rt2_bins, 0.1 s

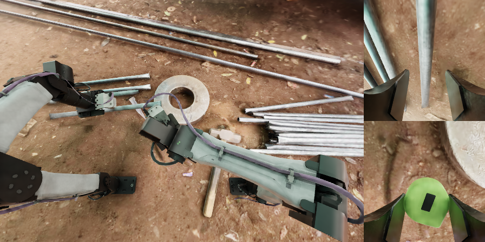R 211 63 95, 46 31 -83, 61 -79 4, 62. L 335 411 98, 21 -9 -97, -97 -12 -20, 55. Camera 93 1 612, 33 1 -94, 1 -100 0

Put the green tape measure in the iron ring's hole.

0 136 127 136 131 130 130 124 129 128 124 128 128 128 93
